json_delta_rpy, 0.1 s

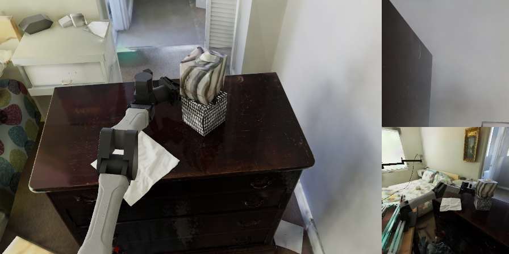R 698 57 93, 86 -50 -11, 8 -8 99, 10. Camera -102 -276 860, 62 26 -74, 39 -92 0

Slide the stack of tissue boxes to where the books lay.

{"arm": {"position": {"x": 0.4, "y": 1.3, "z": 1.5}, "rotation": {"roll": 0.1, "pitch": -0.2, "yaw": 0.3}}}
